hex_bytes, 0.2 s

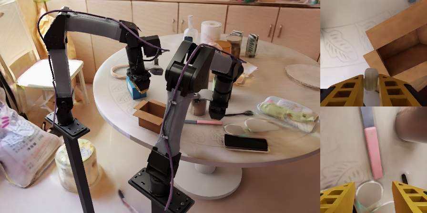R 220 657 895, -3 97 23, 25 -21 95, 44. L -75 588 959, 13 99 3, 51 -4 -86, 14. Camera 730, 0 57 82, 100 0 0

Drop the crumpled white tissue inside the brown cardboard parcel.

8008008008008008008A483397E81E8257DF6FFFFF
